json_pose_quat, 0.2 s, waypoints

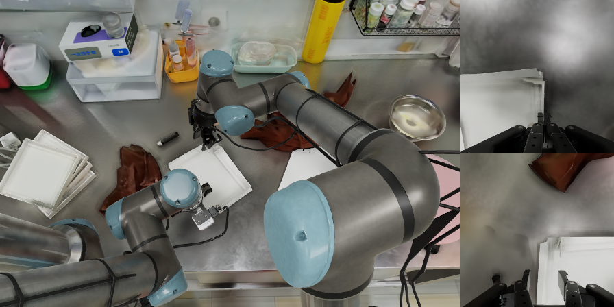R 496 155 60, -13 17 -98, -77 -64 -1, 44. L 316 159 26, 23 5 -97, -63 77 -11, 3. Camera 15 33 942, 45 3 -89, 9 -100 1
{"right": {"position": [0.496, 0.155, 0.060], "rotation": [0.048, -0.900, 0.422, 0.095], "gripper": 0.044}, "left": {"position": [0.316, 0.159, 0.026], "rotation": [0.115, -0.337, 0.935, -0.015], "gripper": 0.003}}

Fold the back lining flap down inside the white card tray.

{"right": {"position": [0.498, 0.154, 0.025], "rotation": [0.046, -0.900, 0.423, 0.097], "gripper": 0.045}, "left": {"rotation": [0.115, -0.337, 0.934, -0.014], "gripper": 0.000}}
